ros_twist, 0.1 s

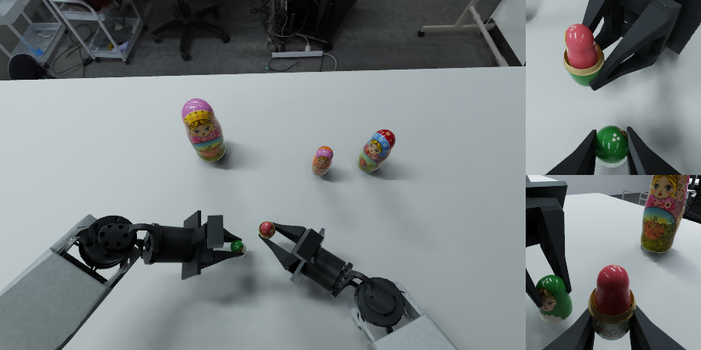R 373 -6 68, 58 80 -15, 81 -58 2, 26. L 348 56 63, 6 -79 -61, -100 -9 1, 23. Camera 254 -10 559, 44 3 -90, -1 -100 -3

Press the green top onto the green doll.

right_twist: {linear: {x: 0.000, y: 0.000, z: 0.000}, angular: {x: 0.00, y: 0.00, z: 0.00}}
right_gripper: {position: 0.016}
left_twist: {linear: {x: 0.055, y: -0.122, z: 0.224}, angular: {x: 0.00, y: -0.05, z: -0.01}}
left_gripper: {position: 0.014}
